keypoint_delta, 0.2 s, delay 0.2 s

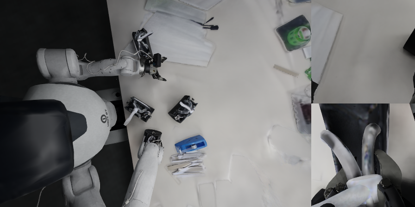R -45 811 -277, -11 94 -33, -96 -2 27, 14. L 75 815 233, 97 26 -1, 0 -3 -100, 120. Camera 1036, 1 100 3, 100 -1 0

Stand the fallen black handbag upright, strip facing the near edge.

R477510516516500507541501486
